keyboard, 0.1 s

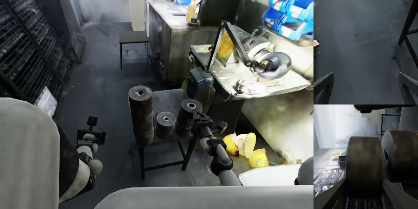R 195 519 478, -20 2 98, 0 100 -2, 42. L -316 724 505, -12 66 74, 98 18 0, 89. Base. Camera 723, 3 69 72, 100 -4 0

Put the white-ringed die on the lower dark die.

R> d2 f1 s1 x15
